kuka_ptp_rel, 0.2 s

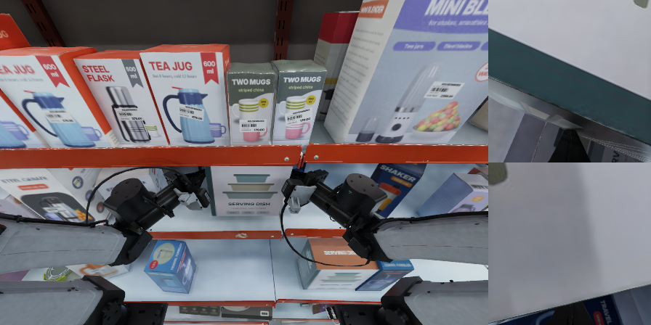R joints 29 74 15 61 -8 -71, 306 -112 530, 79 61 3, 18 -28 94, 0. L joints -22 73 10 69 20 66, 293 131 539, 74 -66 10, -17 -34 -93, 0. Camera -76 12 883, 77 1 -64, 1 -100 -1

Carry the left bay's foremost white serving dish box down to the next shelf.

R: PTP_REL {A1 -1.04, A2 -2.60, A3 -0.30, A4 -4.94, A5 1.55, A6 -0.95}
L: PTP_REL {A1 -0.36, A2 -2.23, A3 -0.69, A4 -3.27, A5 -3.25, A6 0.63}
